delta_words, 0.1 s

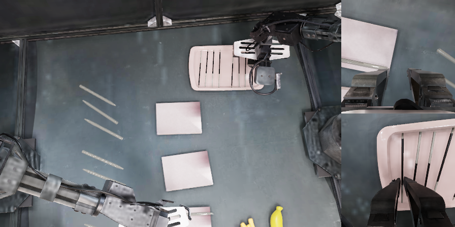R 236 923 471, 0 100 0, -100 0 5, 2. L -49 882 15, 0 100 0, -97 0 -26, 28. Camera 937, -1 95 32, 100 1 0

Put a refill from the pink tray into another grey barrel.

R tipaway 0 close 2 L left 12 up 4 near 2 cw 11 open 1
